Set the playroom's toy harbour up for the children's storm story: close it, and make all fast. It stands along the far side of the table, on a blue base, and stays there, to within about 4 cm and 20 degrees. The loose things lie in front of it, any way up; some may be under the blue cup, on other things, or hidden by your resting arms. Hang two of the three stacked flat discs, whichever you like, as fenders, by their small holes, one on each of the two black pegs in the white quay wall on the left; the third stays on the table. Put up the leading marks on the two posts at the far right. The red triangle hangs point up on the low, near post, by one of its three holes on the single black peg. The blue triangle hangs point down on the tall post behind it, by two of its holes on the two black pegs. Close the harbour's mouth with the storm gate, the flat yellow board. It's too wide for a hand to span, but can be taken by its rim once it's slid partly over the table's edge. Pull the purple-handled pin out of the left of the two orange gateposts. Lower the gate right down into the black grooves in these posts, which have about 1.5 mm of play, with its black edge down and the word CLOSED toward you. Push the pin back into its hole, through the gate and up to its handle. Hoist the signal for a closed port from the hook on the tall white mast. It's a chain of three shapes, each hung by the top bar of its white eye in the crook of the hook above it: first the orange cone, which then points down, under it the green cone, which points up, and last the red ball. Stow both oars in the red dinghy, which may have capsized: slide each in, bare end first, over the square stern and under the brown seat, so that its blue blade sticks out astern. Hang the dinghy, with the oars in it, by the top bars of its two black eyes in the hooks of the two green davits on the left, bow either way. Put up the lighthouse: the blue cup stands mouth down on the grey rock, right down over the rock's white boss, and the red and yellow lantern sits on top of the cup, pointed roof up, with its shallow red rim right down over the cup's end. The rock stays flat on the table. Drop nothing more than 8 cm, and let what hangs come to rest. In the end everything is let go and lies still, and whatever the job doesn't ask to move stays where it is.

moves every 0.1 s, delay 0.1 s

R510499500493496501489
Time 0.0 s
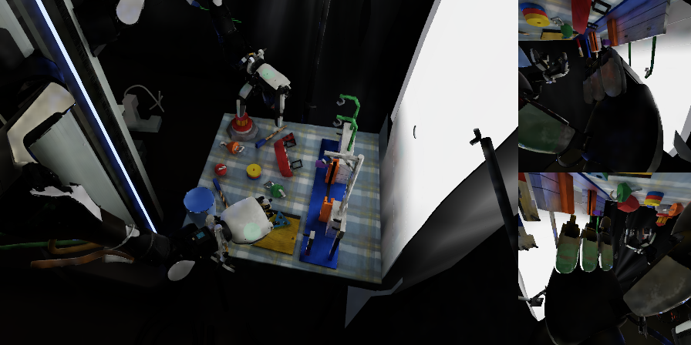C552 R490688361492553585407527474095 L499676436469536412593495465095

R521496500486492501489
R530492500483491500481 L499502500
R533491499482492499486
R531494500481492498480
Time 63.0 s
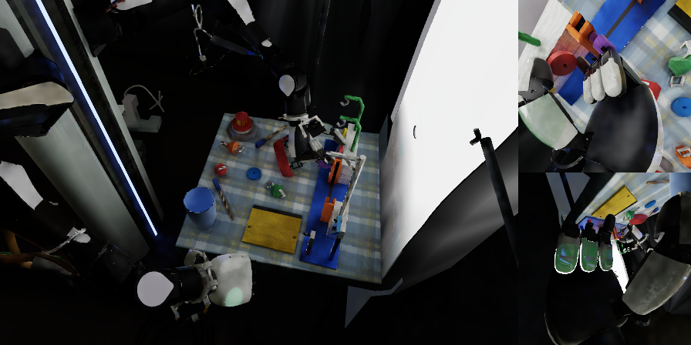C552 R475677328483545588407464501065 L555688414592539506467583455041

L503503499
L501503500
L500500500
hold
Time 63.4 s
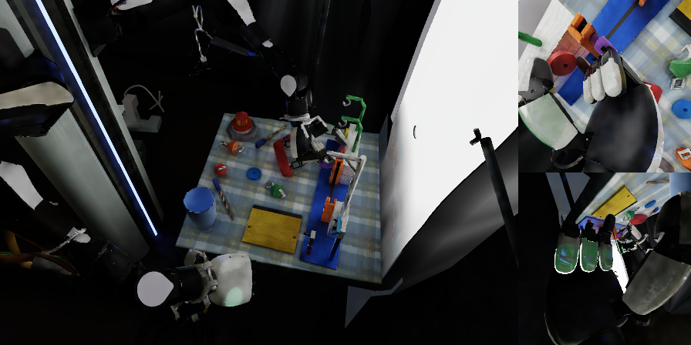C552 R475677328483545588407464501065 L556688414592539507468583454041

hold
hold
L500500500500500500531
L500500500500500500531
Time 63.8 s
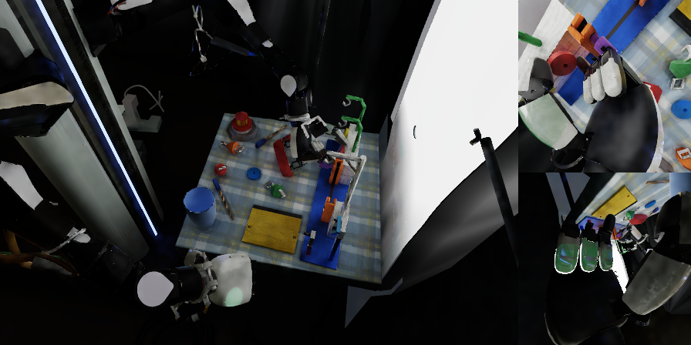C552 R475677328483545588407464501065 L556688414592539507468583454042

L500500500500500500522
L500500500500500500513
L500500500500500500509
L500500500500500500507
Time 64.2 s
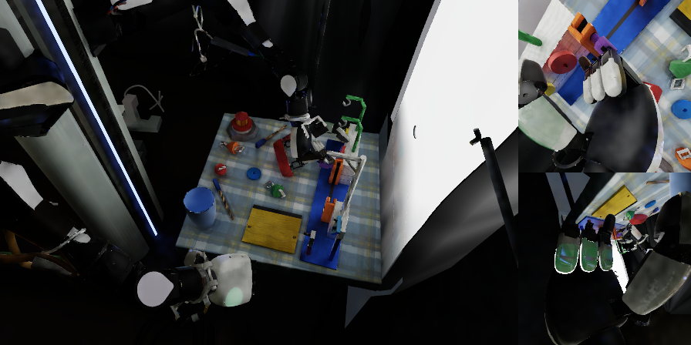C552 R475677328483545588407464501065 L556688414592539507468583454059

L500500500500500500505
L500500500500500500505
L500500500500500500505
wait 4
L491491502
L482482504
L480481505497499503500
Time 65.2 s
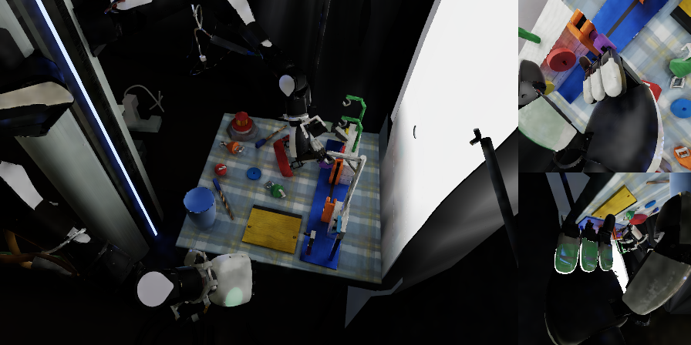C552 R475677328483545588407464501065 L554687414591540508468583455061

L486482507495495506500
L489490512493491510500
L489494513492489512500
L488500515491488513496
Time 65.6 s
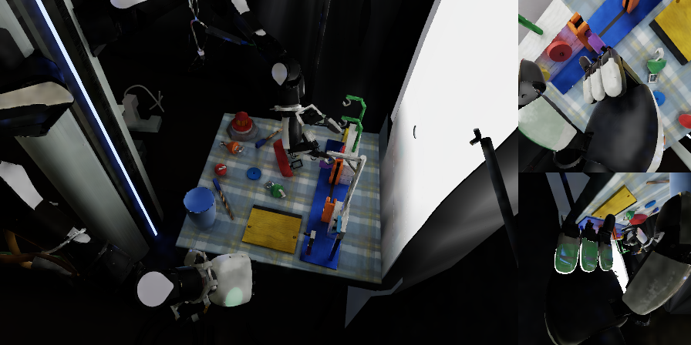C552 R475677328483545588407464501065 L547682418584552513463574444061

L487503515491488513500
L487506515492487513500
L486507515492487514500
L486507514492488514500
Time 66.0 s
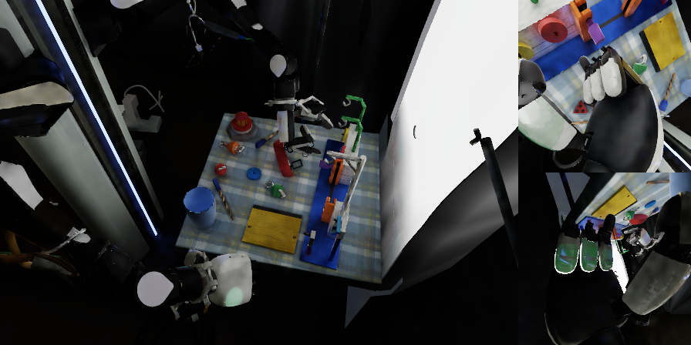C552 R475677328483545588407464501065 L543683421573566519462561431061

L486505514493488514500
L487504514493487514494
L487503512493487514494
L487502511493488514494
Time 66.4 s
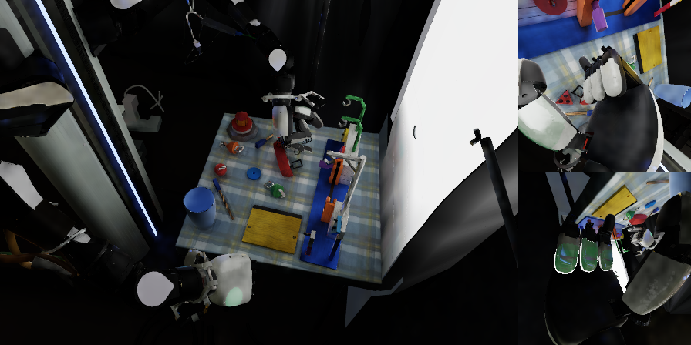C552 R475677328483545588407464501065 L537685426554581522464546419059

L487501511494488514500
L487500510494488514500
L487499509494488514500
L486498508494488515495
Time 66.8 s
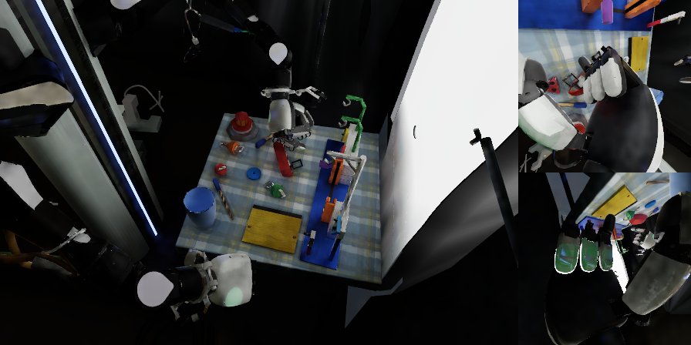C552 R475677328483545588407464501065 L531686429530593521472529409055

L487498507494488515495
L488497506494488515494
L488496506494488515500
L490495505495489515500
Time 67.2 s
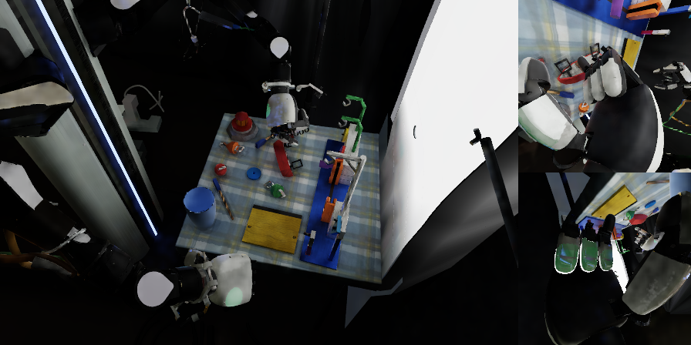C552 R475677328483545588407464501065 L525686432505599516483517403049

L492495504495489515500
L495496502495489515500
L496497501495488515500
L498497500495489515500
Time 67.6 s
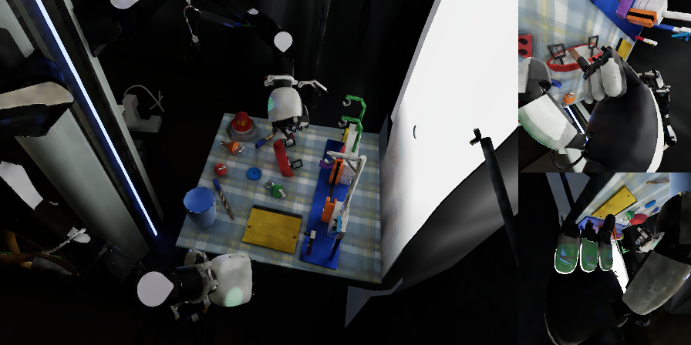C552 R475677328483545588407464501065 L522685433484598509494509401049

L499497498495489515500
L500499497495489515500
L500501496496489516500
L500504496496491515500
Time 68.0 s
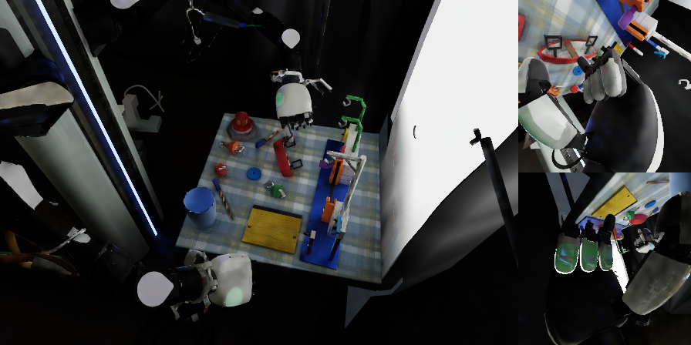C552 R475677328483545588407464501065 L521684432459591496511501401049

L501506496497492513500
L500509498498495508500
L501509498499498503500
L499509499
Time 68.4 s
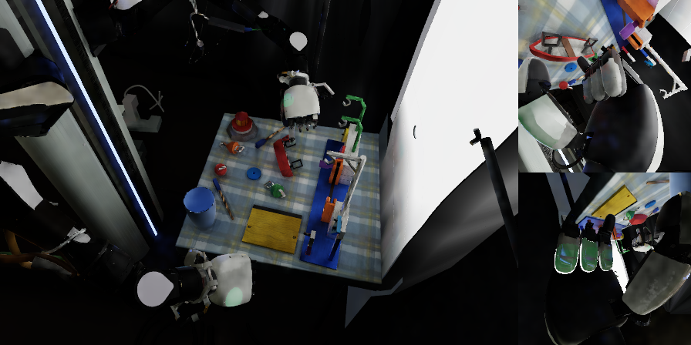C552 R475677328483545588407464501065 L521686431450586490519500402049

L499509499
L499509500
L499509500
L500505499
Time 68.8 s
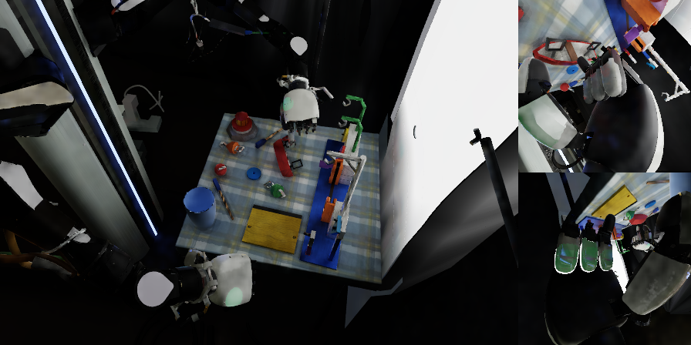C552 R475677328483545588407464501065 L521689431449586490518500402049

L500502499
hold
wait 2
L500507499
L500512498500500501500
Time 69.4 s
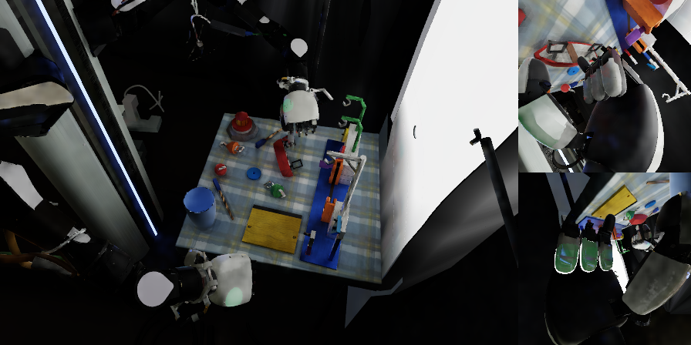C552 R475677328483545588407464501065 L521690431449586490519499402049

L499514498
L499512498
L499510498
L499508499
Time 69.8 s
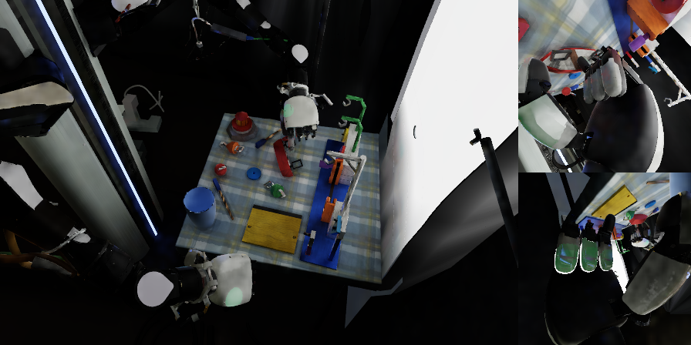C552 R475677328483545588407464501065 L521695430449585490519500402049

L499508500
L500508500
L499508500
L499505500
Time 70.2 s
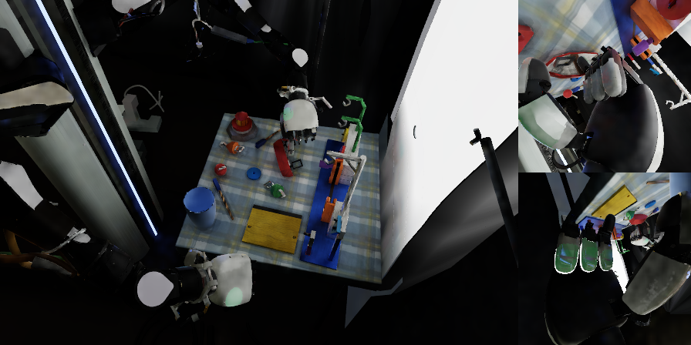C552 R475677328483545588407464501065 L522698430449585490519500402049

L499502500
L500500500499500501464
L500500500499500500464
L500501500500500500475
